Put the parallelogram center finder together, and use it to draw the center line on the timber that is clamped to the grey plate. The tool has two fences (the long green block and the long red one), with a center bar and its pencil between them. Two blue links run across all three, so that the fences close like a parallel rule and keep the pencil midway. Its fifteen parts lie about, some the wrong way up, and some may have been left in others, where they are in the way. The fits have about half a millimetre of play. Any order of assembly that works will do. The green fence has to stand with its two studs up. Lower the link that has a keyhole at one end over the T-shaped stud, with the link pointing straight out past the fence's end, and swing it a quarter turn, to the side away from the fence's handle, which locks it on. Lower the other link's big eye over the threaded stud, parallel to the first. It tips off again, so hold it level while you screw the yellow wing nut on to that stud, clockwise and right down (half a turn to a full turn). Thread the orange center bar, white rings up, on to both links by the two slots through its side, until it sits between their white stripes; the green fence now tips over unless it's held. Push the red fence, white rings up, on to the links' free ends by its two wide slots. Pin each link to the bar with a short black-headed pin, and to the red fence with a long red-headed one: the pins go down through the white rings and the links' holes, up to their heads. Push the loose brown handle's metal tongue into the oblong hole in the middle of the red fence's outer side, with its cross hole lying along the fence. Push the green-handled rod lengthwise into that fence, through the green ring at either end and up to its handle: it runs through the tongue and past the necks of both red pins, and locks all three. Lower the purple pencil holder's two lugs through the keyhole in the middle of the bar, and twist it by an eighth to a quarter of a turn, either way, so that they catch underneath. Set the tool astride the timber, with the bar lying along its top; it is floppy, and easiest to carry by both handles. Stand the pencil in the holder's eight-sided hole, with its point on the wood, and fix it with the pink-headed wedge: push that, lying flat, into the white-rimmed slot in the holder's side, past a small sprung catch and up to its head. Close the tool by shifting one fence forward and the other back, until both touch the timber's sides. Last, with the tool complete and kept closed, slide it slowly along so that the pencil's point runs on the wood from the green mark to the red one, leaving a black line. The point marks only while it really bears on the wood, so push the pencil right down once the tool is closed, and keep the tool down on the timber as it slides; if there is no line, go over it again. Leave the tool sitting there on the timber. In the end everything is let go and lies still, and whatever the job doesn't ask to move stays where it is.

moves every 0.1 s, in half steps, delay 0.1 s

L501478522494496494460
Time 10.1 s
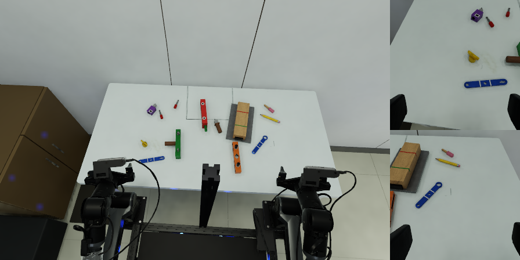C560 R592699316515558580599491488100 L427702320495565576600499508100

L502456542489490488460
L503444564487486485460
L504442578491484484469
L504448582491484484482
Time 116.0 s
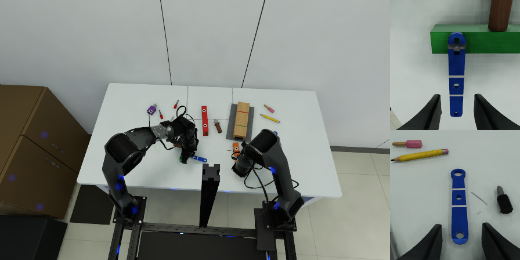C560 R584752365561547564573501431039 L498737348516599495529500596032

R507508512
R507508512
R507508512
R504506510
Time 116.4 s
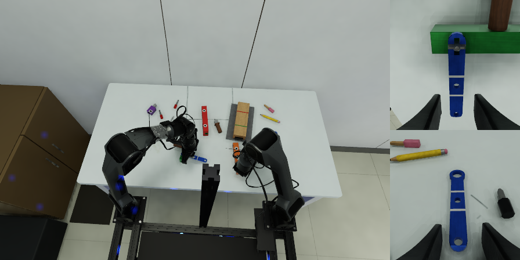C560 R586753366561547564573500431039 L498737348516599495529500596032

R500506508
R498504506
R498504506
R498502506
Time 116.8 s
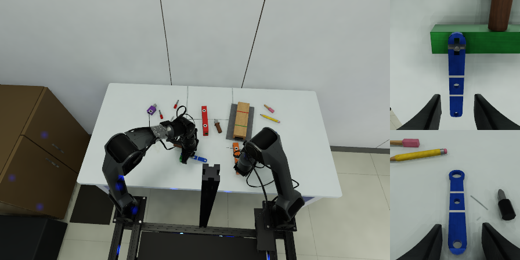C560 R586754367561547564573500432039 L498737348516599495529500596032

R498502506502502502491
R498502504502502502491
R498502502500500502495
hold
hold
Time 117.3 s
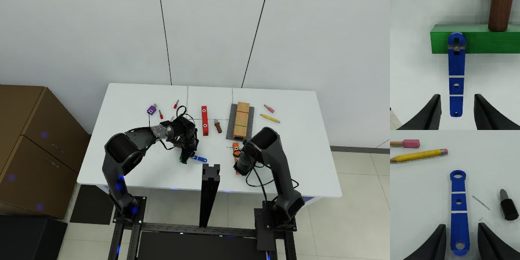C560 R586754367561547564572501431031 L498737348516599495529500596032

hold
R498500500500500500469
R498500500500500500469
R500500500500500500483
R500500500500500500483
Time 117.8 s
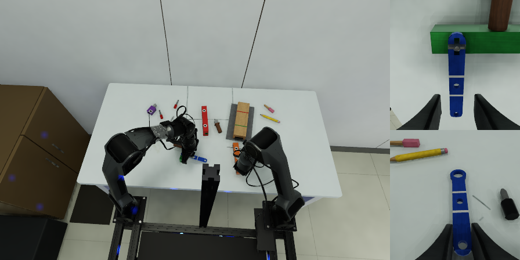C560 R586754367561547564572501431018 L498737348516599495529500596032

R500500500500500500483
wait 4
R498476500
R496452500
R492442498498484498490
R490444496498472496490
R478454495496460496490
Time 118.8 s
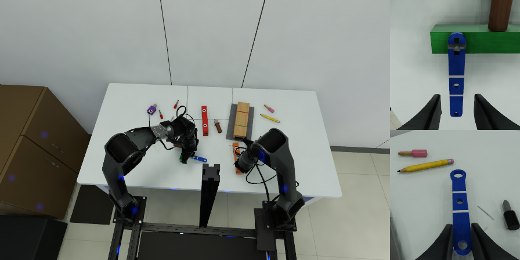C560 R585747368558547567575503434018 L498737348516599495529500596032

R464458498496452496490
R452464498496450496490
R446466499498450496490
R440470499498450496490
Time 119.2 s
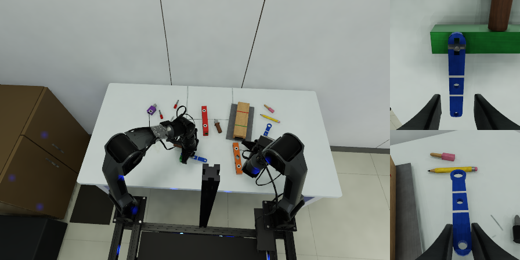C560 R580740368540548578589501454018 L498737348516599495529500596032

R436472499498450496490
R434474499498450496490
R436476497498450496490
R434476497498450496490
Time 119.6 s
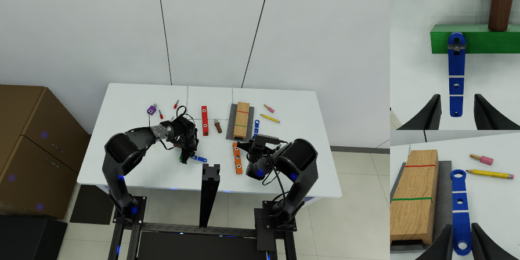C560 R569736369518549585598500479018 L498737348516599495529500596032

R432478495498450494490
R432480497498452494490
R432482497498452496490
R430482497498452496490
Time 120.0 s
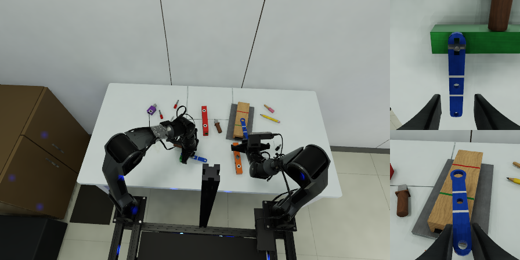C560 R558733368494550586600499507018 L498737348516599495529500596032

R428480497500450496490
R426478500500452498490
R426478502500452500490
R426478502500452502490
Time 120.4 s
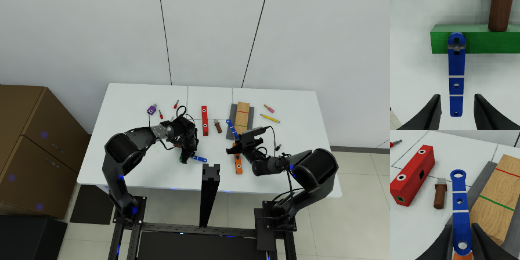C560 R546731368472553580594497534018 L498737348516599495529500596032

R426480502500452502490
R428482499500452502490
R428484499500452500490
R432492497498452500490
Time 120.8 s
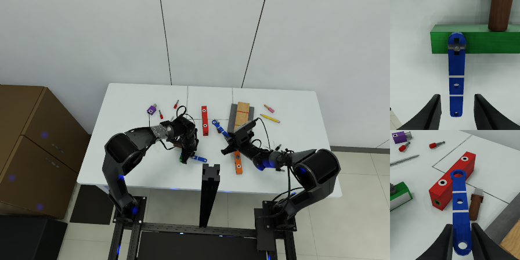C560 R534728368451553569581498558018 L498737348516599495529500596032

R434496497498454500490
R440500497498454500490
R442502497498452500490
R446506497498452500490
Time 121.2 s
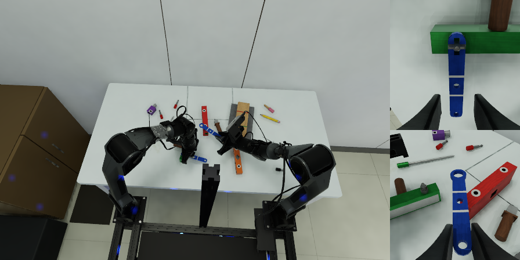C560 R524728368436555553563499578018 L498737348516599495529500596032

R450508494498454502490
R466504494498466502490
R476508495498472504490
R482512499498476504490
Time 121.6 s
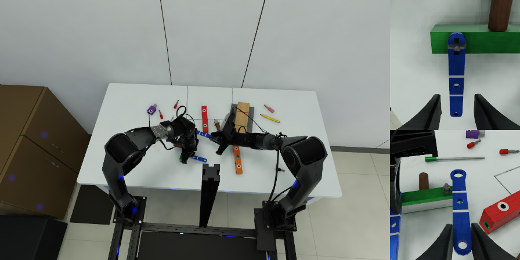C560 R518731367426556536543499590018 L498737348516599495529500596032

R486514499498478504490
R488510499500482504490
R490508498500488504490
R492508500500494504490
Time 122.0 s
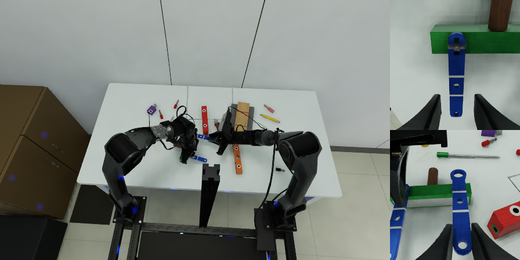C560 R516734367422556527533500594018 L498737348516599495529500596032

R494508502
R496508502
R496502504
R496496504
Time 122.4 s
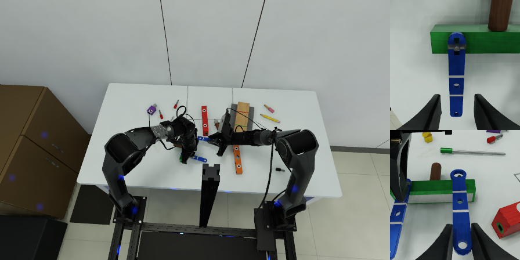C560 R516737366421557525531500595018 L498737348516599495529500596032

R496492504
R496492504
R496492504
R496492504
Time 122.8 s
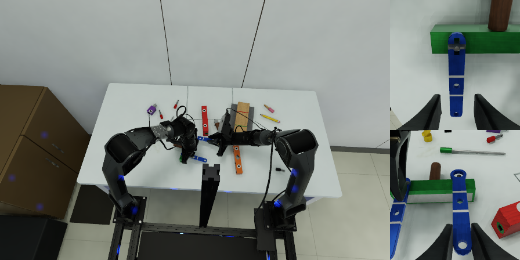C560 R515737366421556525531500595018 L498737348516599495529500596032

R498494502
R498496502
hold
hold
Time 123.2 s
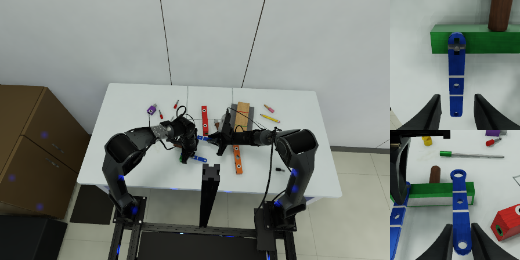C560 R515736367420555525531501595018 L498737348516599495529500596032

hold
R498504500500498498490
R496506498
R496512498
R496516496
R498518498
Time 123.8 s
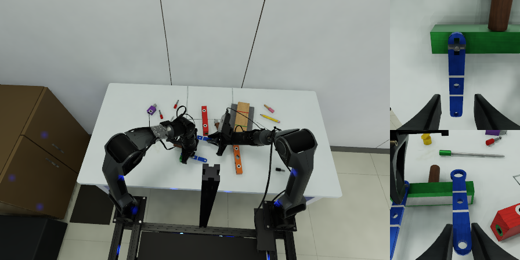C560 R515737367421555525531501595018 L498737348516599495529500596032

R498518498
R498512498
R498506496
R500506496
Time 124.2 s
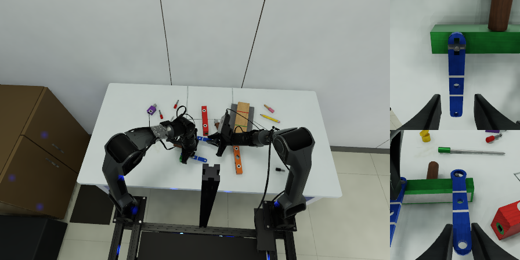C560 R515739367420555526531500595018 L498737348516599495529500596032

R500506496
R498506494
R498506494
R500506496
R500504496
R500504496
R500504496
R502504498
R502504498
R502504500
R502504498
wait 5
R500502498496498492490
R500502498495498486490
R500506502495500486490
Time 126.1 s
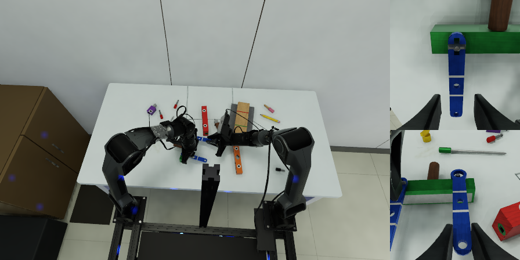C560 R515740367421557525531501595018 L498737348516599495529500596032

R496498504500498490490
R500494506
R504496506
R508498504504500500490
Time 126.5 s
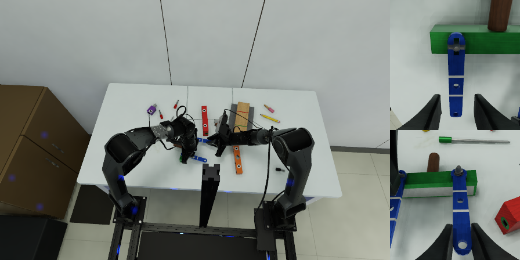C560 R515741367424561523531503595018 L498737348516599495529500596032

R510500504504500502490
R506506502506498508490
R506512500507500514490
R504512500505500516490
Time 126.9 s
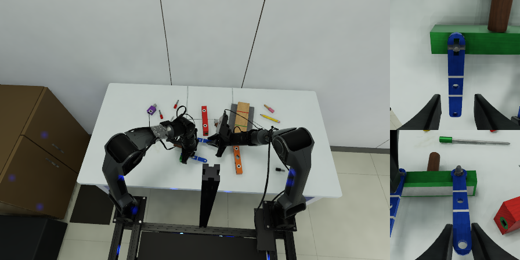C560 R515741367423559524530501596018 L498737348516599495529500596032

R502512502505500516490
R500514502505500518490
R500512502505500516490
R500510502505500514490
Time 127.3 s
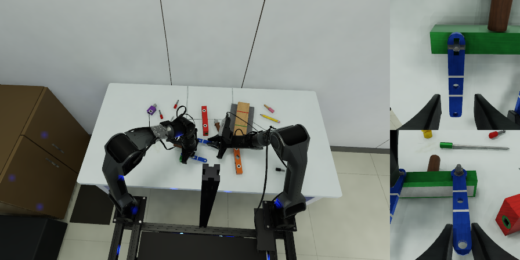C560 R515744367418552525530501596018 L498737348516599495529500596032

R500506502504500510490
R500502502502500506490
hold
hold
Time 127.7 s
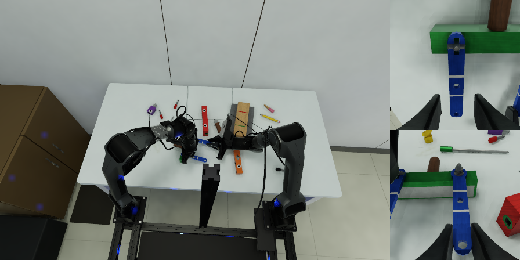C560 R515745367416547526529501596018 L498737348516599495529500596032

hold
L476500509502508504492
L451500518504518506492
L427502524504522508495
L413504522502520510500
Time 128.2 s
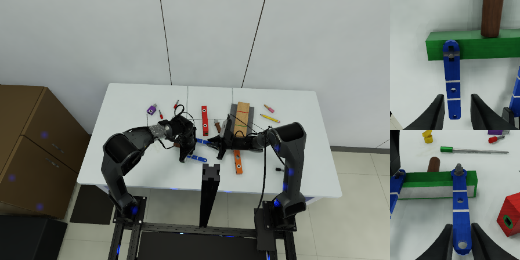C560 R515745367415547525529501596018 L495736350516599497534498594025

L417506518500516510500
L417506518500514508500
L415506520500514508500
L419506518500514508500
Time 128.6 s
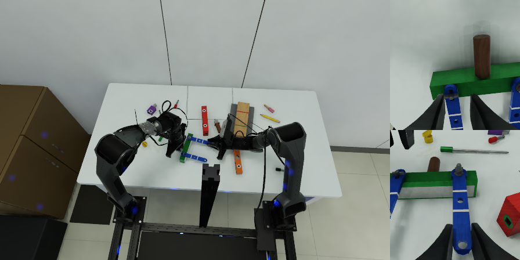C560 R515745367415547525529501596018 L481736355512599497541497591024

L417504520500514508500
L415504518500514506500
L419504518500514506500
L417506518500514506500
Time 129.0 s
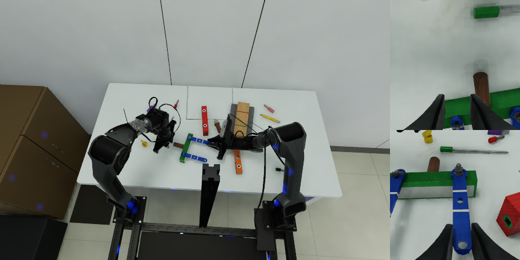C560 R515745367415547526529501596018 L468736360510600498547497588024

L415506518498514508500
L421506516498514506500
L425504514498514506500
L431504513500514506500
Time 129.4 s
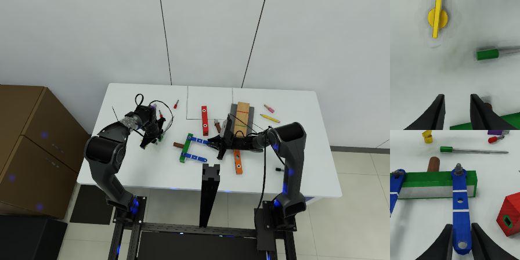C560 R515745367415547526529501596018 L455736364507600499552497585024

L439502513500512506500
L448502510500510506500
L466502508500508504500
L472502507500508504500
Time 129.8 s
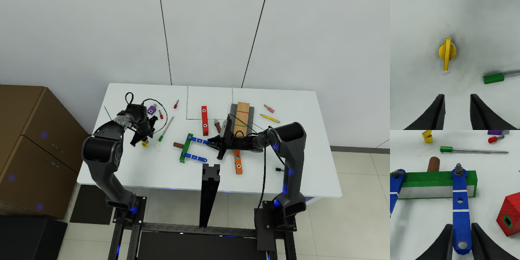C560 R515745367415547526529501596018 L446736366505600499556498583024

L476502507500510504500
L476502507500510504500
L478502507500510504500
L480504507500508504500
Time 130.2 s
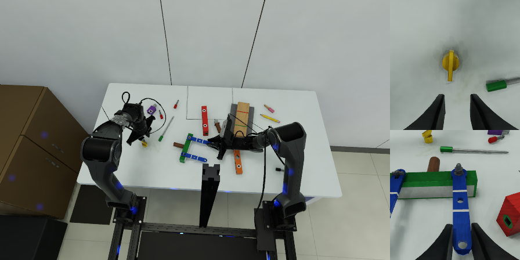C560 R515745367415547526529501596018 L442736367503600500560498580024

L480504507500508504500
L480504507500508504500
L484504505500506502500
L490506504
